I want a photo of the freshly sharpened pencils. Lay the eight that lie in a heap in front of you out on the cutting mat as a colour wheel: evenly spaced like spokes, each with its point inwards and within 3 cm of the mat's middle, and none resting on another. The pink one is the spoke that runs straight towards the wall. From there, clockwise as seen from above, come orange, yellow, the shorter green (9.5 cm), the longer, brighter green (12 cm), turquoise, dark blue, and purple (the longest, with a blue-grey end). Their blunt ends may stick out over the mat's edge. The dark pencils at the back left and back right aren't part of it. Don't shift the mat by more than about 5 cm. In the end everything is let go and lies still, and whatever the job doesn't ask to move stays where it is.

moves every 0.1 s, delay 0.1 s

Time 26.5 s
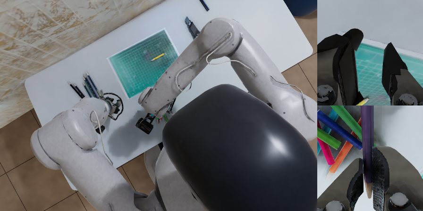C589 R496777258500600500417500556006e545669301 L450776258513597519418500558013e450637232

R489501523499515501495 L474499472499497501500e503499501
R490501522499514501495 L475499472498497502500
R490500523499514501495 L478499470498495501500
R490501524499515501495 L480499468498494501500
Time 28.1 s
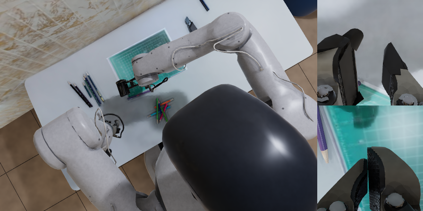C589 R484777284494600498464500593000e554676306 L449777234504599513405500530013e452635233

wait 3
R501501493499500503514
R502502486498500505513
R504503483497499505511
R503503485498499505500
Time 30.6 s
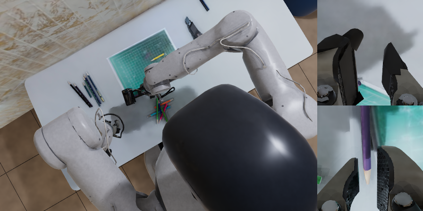C589 R486781274480598492464501593013e560680308 L449777234504599513405500530013e453634233

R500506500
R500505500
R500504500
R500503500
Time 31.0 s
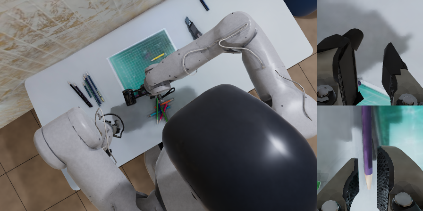C589 R486783273480598492465501593013e560681308 L449777234504599513405500530013e453634233

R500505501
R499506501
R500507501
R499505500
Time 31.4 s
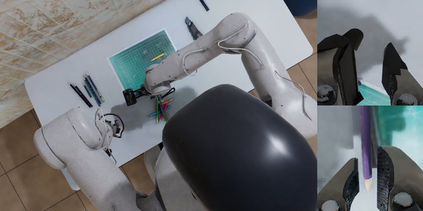C589 R486785274480598492465501594013e560682308 L449777234504599513405500530013e453634233

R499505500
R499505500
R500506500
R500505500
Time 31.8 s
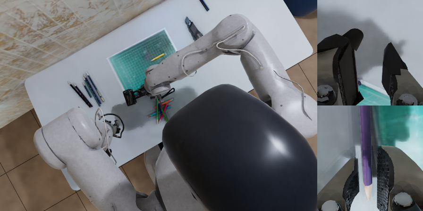C589 R486787273480598492465501594013e559683307 L449777234504599513405500530013e453634233

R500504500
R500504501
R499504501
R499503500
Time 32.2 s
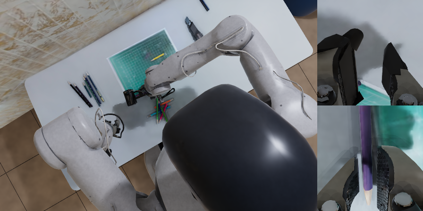C589 R486789273480598492465501594013e559684307 L449777234504599513405500530013e453634233

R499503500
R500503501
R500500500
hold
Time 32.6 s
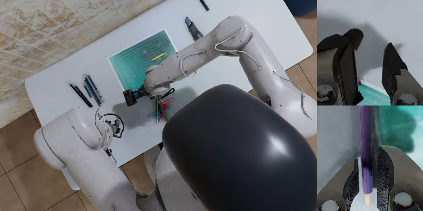C589 R486789273480598492465501594013e559684307 L449777234504599513405500530013e453634233

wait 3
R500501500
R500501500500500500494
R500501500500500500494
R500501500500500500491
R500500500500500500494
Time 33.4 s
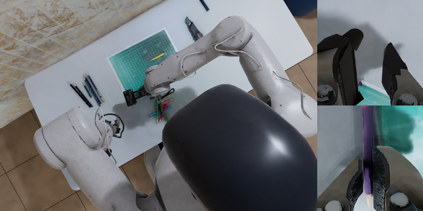C589 R486789273480598492465500594007e559684306 L449777234504599513405500530013e453634233

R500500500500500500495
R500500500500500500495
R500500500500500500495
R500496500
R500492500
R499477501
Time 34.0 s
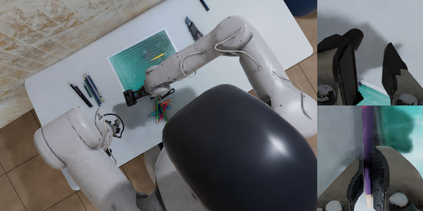C589 R486789273480598492465501594006e559684307 L449777234504599513405500530013e453634233

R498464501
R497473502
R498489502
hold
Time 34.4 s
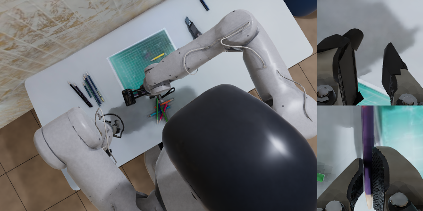C589 R486780273480598492465500594006e560679309 L449777234504599513405500530013e453634233

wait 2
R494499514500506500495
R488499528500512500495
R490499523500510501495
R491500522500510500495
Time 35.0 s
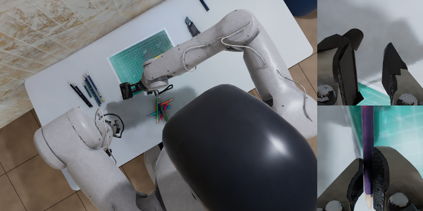C589 R483779279479598494473500596006e561679309 L449777234504599513405500530013e453634233

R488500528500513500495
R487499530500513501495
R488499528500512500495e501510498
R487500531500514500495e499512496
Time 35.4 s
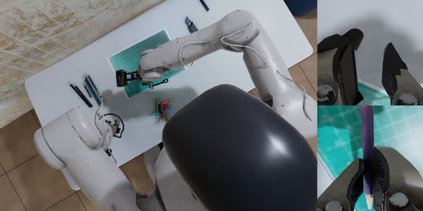C589 R479779290478598497489500599006e561680309 L449777234504599513405500530013e453634233

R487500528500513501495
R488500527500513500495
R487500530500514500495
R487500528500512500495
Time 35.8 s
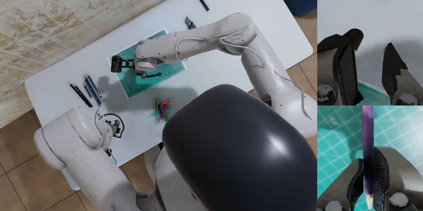C589 R474779301478598502508500600006e559684307 L449777234504599513405500530013e453634233

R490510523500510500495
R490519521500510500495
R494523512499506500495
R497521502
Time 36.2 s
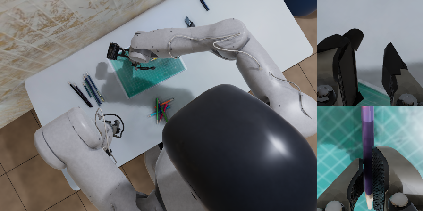C589 R470783311479598505522500598006e555687304 L449777234504599513405500530013e453634233

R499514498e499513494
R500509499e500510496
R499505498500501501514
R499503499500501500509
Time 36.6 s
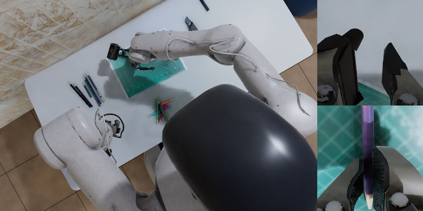C589 R470788311479598505523500597007e554691301 L449777234504599513405500530013e453634233

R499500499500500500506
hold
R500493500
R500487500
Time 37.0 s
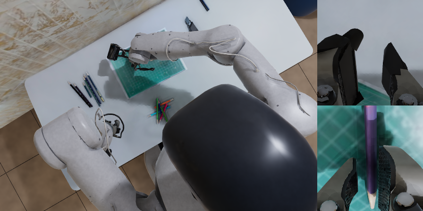C589 R470788311479598505523500597015e554691301 L449777234504599513405500530013e453634233

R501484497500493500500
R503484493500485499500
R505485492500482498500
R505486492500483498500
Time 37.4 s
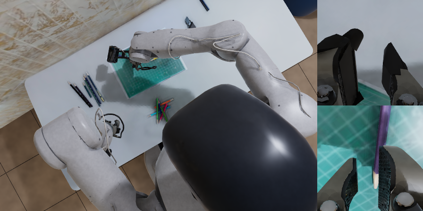C589 R471782308480598501510501600015e555687304 L449777234504599513405500530013e453634233

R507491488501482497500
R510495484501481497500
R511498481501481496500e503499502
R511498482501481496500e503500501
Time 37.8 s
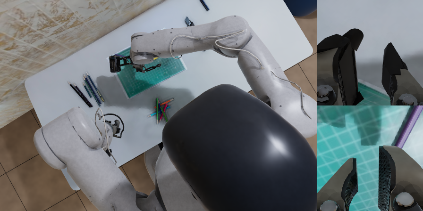C589 R474779303484599497483500599015e556684306 L449777234504599513405500530013e453634233

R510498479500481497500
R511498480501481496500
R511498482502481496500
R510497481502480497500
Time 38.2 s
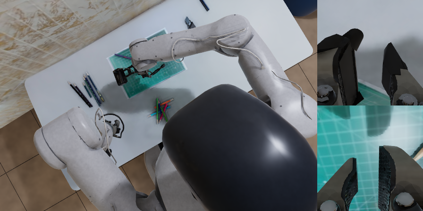C589 R479778295491599495457501590015e556682306 L449777234504599513405500530013e453634233

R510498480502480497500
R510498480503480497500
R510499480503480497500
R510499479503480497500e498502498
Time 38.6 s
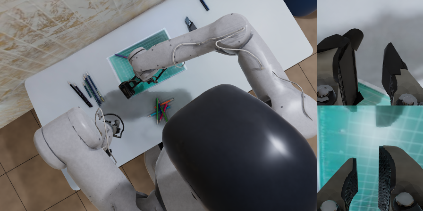C589 R484778288496600496434500575015e555680306 L449777234504599513405500530013e453634233

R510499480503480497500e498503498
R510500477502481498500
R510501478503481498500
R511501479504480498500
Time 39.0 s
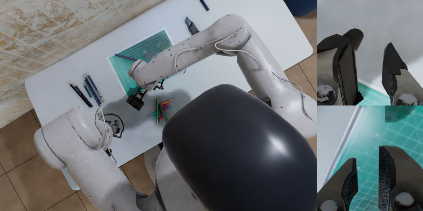C589 R488778280500600501416500554015e554680305 L449777234504599513405500530013e453634233

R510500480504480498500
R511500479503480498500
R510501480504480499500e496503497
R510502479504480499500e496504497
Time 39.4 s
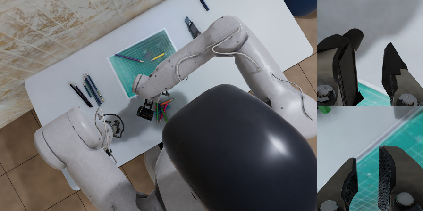C589 R492778273502600507404500528015e552679304 L449777234504599513405500530013e453634233

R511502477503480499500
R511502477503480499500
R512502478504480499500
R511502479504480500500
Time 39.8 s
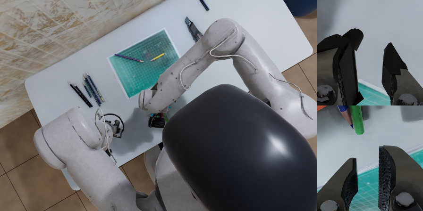C589 R497778265500599513400500501015e550680303 L449777234504599513405500530013e453634233

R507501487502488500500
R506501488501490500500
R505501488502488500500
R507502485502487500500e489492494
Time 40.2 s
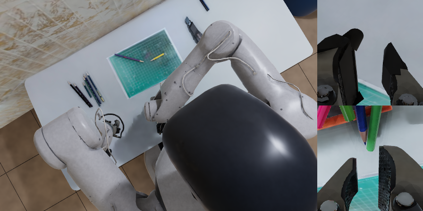C589 R500779260497599517402500482015e548679302 L449777234504599513405500530013e453634233

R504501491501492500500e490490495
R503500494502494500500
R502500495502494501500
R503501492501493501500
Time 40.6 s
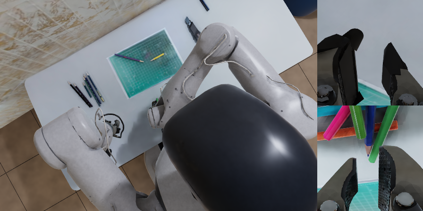C589 R501779256495598518404500471015e545677300 L449777234504599513405500530013e453634233

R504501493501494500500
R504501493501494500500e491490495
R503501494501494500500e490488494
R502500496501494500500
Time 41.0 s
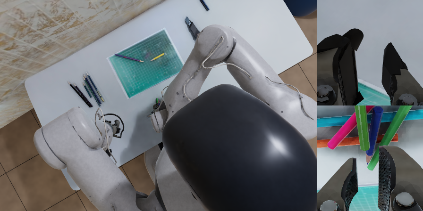C589 R503780254492598519407500463015e543676299 L449777234504599513405500530013e453634233

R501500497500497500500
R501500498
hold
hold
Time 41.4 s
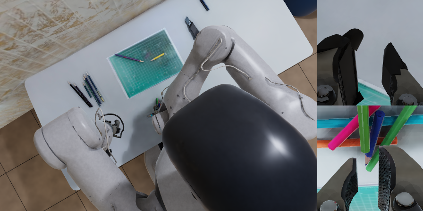C589 R503780253492598519408500460015e542674298 L449777234504599513405500530013e453634233

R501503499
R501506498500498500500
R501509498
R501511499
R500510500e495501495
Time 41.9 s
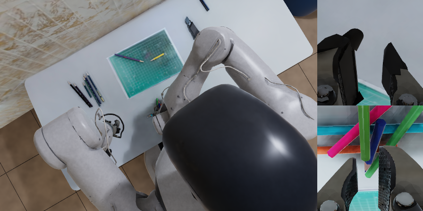C589 R504782253491598519409500458015e541675297 L449777234504599513405500530013e453634233

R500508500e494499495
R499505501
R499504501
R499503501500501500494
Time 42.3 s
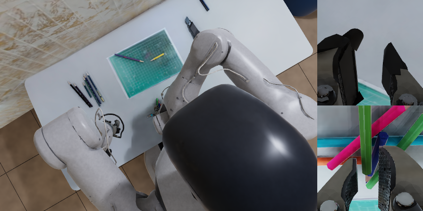C589 R504785252491598519409500458015e540676296 L449777234504599513405500530013e453634233

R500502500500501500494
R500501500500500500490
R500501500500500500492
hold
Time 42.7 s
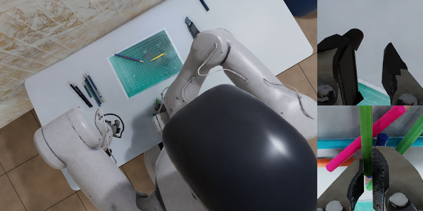C589 R504785253491598519409500459006e540676296 L449777234504599513405500530013e453634233

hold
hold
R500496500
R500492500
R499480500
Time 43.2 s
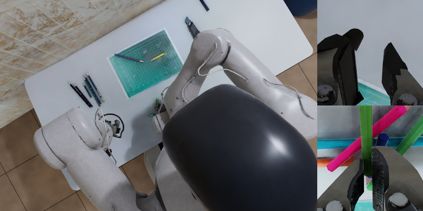C589 R504784252492598519409500459005e540675296 L449777234504599513405500530013e453634233

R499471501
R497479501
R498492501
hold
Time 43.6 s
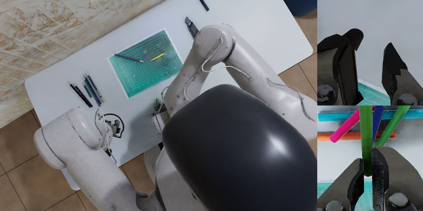C589 R504777252491598519409500459005e541671298 L449777234504599513405500530013e453634233

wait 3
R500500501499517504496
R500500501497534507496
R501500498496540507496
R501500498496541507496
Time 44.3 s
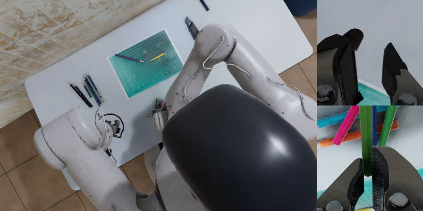C589 R503777253491598520401493490005e543674299 L449777234504599513405500530013e453634233

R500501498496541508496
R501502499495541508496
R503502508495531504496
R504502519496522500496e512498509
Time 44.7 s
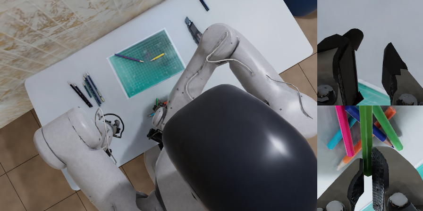C589 R504776253492598519412484545005e548681301 L449777234504599513405500530013e453634233

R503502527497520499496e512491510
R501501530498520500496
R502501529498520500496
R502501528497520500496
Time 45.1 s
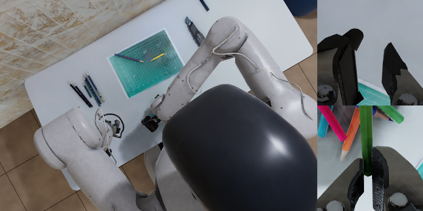C589 R505777263498599516429487569005e554680305 L449777234504599513405500530013e453634233

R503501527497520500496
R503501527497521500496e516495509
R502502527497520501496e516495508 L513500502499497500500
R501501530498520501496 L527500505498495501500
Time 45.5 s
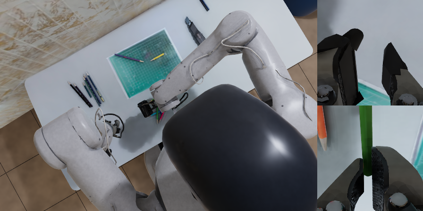C589 R507777272503599511451491587005e561680309 L450777234503599512404500529013e453634233

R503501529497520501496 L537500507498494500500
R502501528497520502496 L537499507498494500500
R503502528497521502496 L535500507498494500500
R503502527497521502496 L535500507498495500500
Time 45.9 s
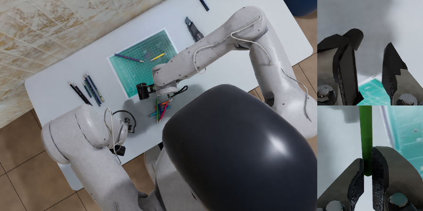C589 R507778283504600507477494597005e568680311 L462777237501600509402499520013e457634235

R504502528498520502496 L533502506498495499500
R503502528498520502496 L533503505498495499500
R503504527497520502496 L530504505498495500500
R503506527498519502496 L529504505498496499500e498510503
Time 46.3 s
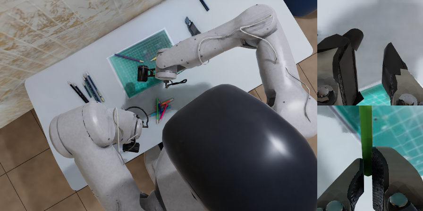C589 R508778294503600502505498600005e575682313 L474777239499600506401499511013e460636237

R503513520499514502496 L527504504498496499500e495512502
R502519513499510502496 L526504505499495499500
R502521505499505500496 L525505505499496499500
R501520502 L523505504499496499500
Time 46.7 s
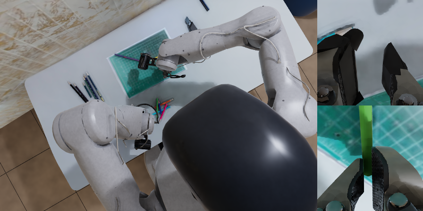C589 R509783301500600500522500597005e579685313 L484779241499600504400499505013e460640239

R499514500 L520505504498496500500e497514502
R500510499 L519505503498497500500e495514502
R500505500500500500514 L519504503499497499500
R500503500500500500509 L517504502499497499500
